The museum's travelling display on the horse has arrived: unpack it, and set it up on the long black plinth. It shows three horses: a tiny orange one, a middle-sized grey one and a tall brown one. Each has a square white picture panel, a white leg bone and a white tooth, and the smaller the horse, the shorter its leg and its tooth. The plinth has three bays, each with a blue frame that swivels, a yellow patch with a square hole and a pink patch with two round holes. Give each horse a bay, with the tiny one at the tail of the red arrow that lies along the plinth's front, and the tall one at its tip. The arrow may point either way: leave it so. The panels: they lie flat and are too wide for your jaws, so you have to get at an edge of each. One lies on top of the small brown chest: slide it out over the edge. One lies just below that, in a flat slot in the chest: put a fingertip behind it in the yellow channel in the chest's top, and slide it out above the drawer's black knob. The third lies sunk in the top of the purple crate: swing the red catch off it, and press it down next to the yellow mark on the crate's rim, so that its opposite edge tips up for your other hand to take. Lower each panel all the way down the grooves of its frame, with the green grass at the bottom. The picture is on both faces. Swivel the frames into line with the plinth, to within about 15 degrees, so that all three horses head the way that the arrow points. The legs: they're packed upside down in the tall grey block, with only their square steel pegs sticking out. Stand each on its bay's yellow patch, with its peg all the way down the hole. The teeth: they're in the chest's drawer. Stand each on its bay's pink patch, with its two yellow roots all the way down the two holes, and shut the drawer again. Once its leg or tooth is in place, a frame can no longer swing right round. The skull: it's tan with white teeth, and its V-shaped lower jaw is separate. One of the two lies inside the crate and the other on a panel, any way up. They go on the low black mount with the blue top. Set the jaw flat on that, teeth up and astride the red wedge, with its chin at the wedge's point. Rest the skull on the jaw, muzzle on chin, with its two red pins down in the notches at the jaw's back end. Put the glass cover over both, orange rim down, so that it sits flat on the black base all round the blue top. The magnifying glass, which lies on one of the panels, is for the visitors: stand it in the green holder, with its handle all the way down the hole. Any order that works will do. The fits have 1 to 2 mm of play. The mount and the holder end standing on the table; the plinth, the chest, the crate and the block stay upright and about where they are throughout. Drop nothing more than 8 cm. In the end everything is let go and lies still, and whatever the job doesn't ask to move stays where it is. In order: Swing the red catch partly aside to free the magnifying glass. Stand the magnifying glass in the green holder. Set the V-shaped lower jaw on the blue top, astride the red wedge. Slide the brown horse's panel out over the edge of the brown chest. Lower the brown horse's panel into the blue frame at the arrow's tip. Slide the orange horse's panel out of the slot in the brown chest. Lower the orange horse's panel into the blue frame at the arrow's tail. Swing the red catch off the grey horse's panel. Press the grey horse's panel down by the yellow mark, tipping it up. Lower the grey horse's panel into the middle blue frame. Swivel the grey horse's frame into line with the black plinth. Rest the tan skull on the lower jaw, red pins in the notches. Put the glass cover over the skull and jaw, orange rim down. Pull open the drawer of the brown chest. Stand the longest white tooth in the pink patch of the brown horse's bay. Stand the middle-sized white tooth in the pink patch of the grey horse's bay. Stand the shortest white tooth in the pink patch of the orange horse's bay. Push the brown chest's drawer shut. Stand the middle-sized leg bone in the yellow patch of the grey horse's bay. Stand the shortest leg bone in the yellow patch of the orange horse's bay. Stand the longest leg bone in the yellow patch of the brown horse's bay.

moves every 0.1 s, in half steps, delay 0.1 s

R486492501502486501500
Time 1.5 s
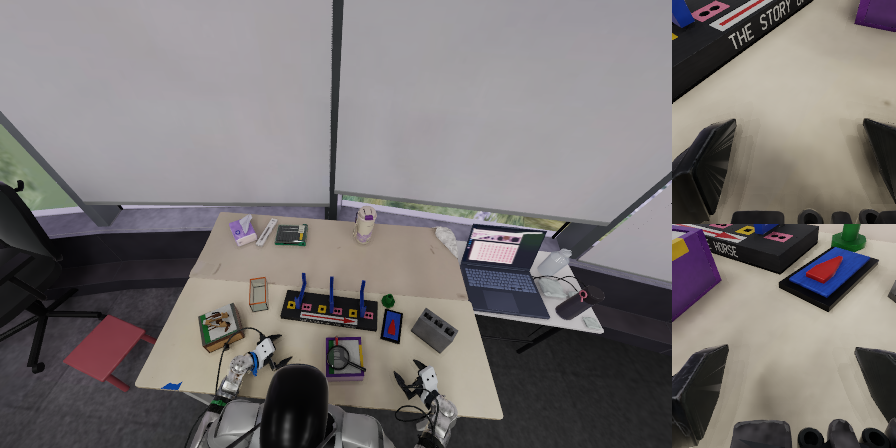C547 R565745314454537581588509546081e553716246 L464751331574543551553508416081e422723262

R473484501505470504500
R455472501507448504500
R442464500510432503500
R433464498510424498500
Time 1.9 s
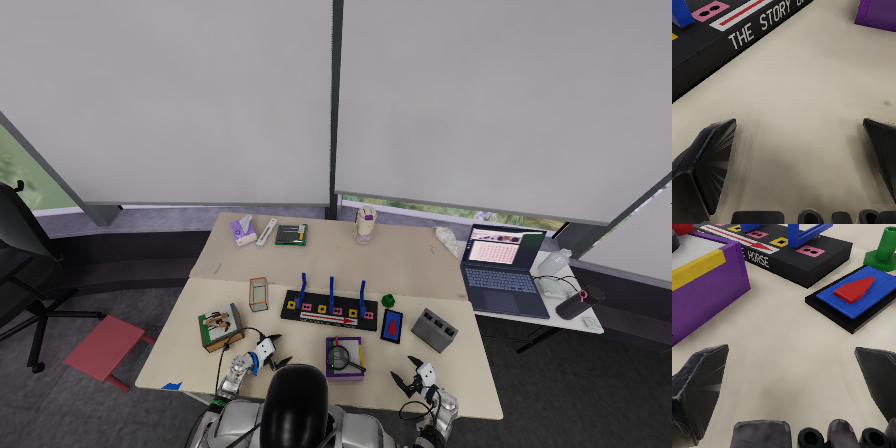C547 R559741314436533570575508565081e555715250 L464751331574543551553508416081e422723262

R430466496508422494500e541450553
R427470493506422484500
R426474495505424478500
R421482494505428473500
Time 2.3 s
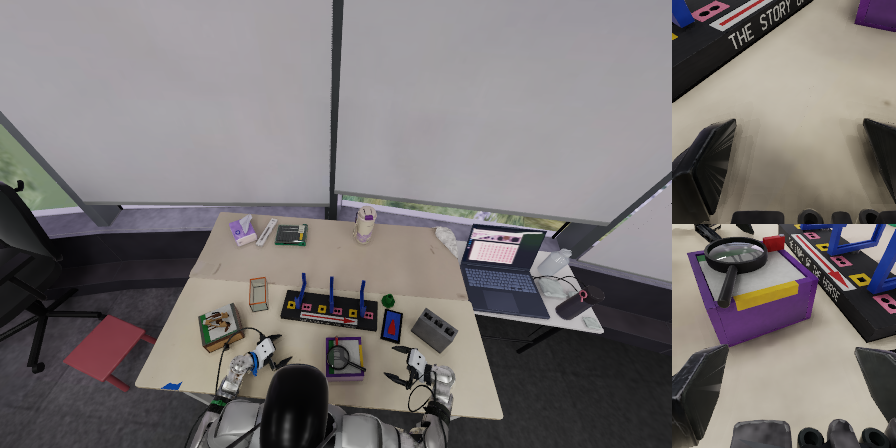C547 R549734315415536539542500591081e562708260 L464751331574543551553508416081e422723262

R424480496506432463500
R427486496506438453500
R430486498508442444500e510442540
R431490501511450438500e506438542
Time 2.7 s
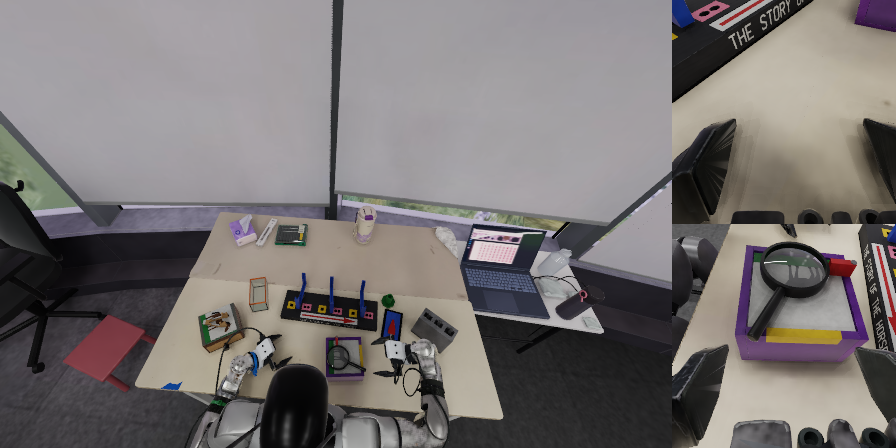C547 R534730315418557500493490599081e565699269 L464751331574543551553508416081e422723262

R430494498512456434500
R430504498511466431500
R434504504515474426500
R435506508519484425500
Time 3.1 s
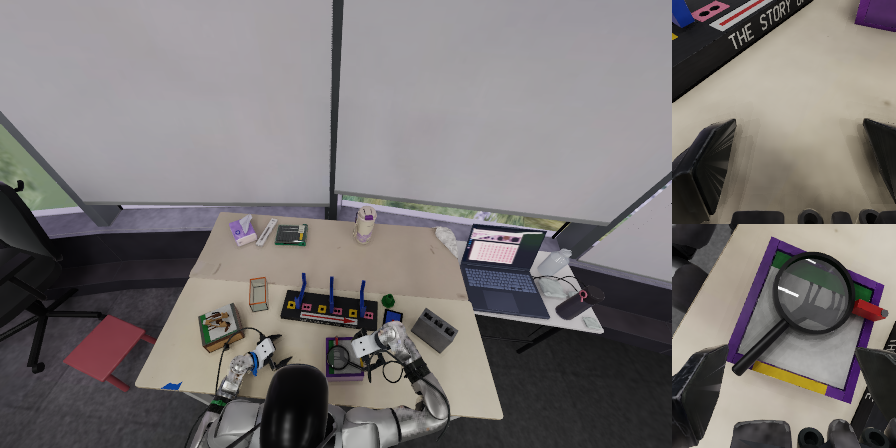C547 R521727315449585487461490592081e564690279 L464751331574543551553508416081e422723262

R439506506522490422500e439472618
R455508506520500436500e432460605
R472510505516506448500
R493514502506508471500
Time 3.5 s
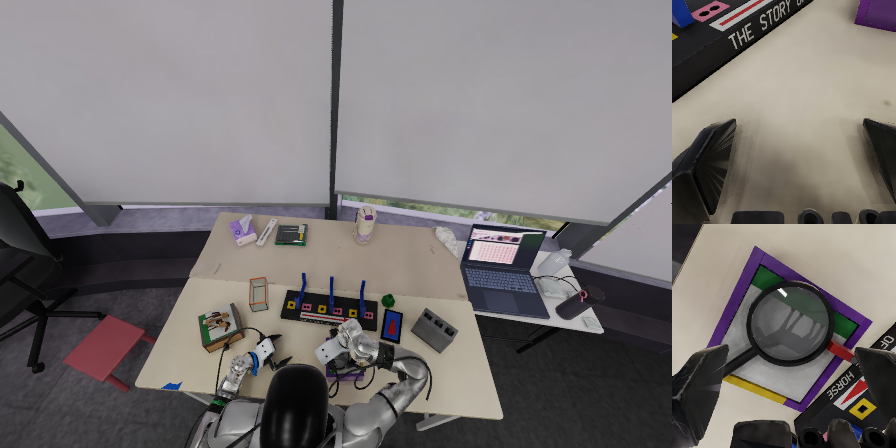C547 R509727316489599497449498586081e555686297 L464751331574543551553508416081e422723262

R500506506506506487500
R503498508505504497500
R499494510
R498494512
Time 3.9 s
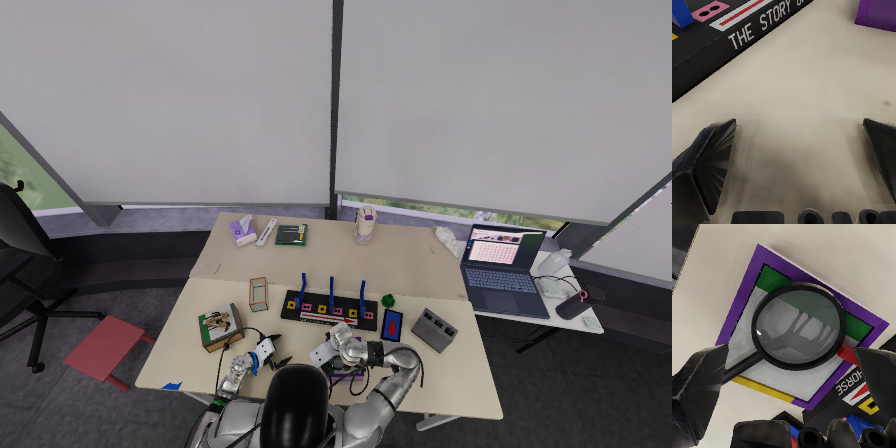C547 R509729315499600497451502587081e550685301 L464751331574543551553508416081e422723262

R497492513
R497494510
R498496506
hold
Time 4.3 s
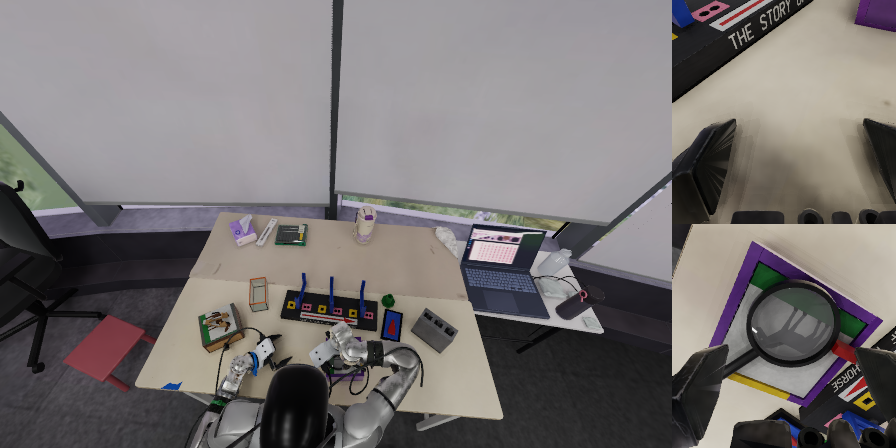C547 R509728316499600499451500587081e550685301 L464751331574543551553508416081e422723262

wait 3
R512516502
R521530503
R531544503
R533548504
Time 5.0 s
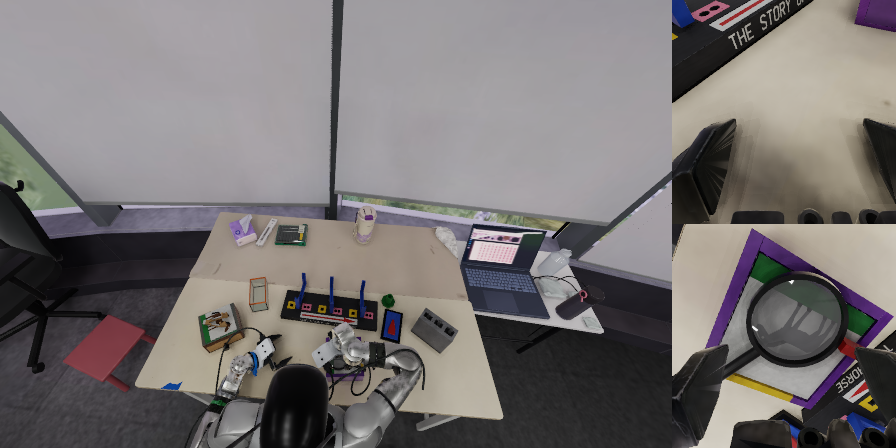C547 R511731317499600499451500587081e552685300 L464751331574543551553508416081e422723262

R513538503e506492492
R492530501e491488511
R485528490496504499500
R484526479488504498500
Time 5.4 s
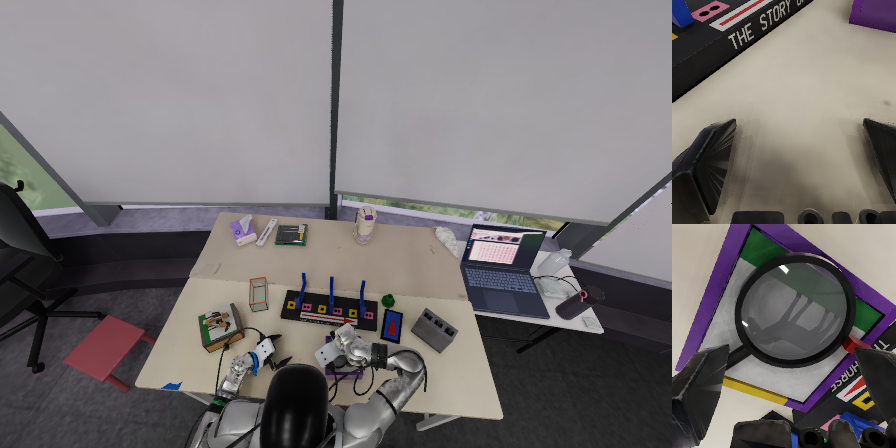C547 R512734320498600506449494586080e553685299 L464751331574543551553508416081e422723262

R500500500500500500500
R500500500
R518500494
R507502495
